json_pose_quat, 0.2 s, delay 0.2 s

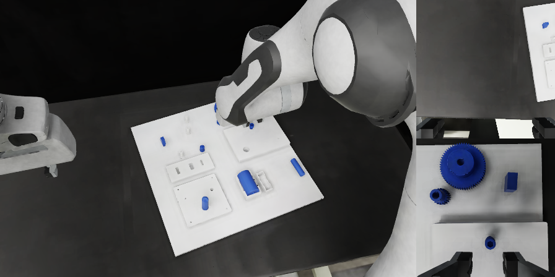R 538 -222 64, 1 -1 -100, 17 -99 2, 28. L 328 249 298, -1 -2 -100, 2 -100 2, 78. Camera -8 16 796, 57 -12 -81, -21 -98 0
{"right": {"position": [0.538, -0.222, 0.064], "rotation": [0.007, 0.997, 0.083, 0.002], "gripper": 0.028}, "left": {"position": [0.328, 0.249, 0.298], "rotation": [0.009, 1.000, 0.012, -0.006], "gripper": 0.078}}

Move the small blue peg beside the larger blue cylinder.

{"right": {"position": [0.546, -0.224, 0.055], "rotation": [0.001, 0.996, 0.089, -0.002]}}
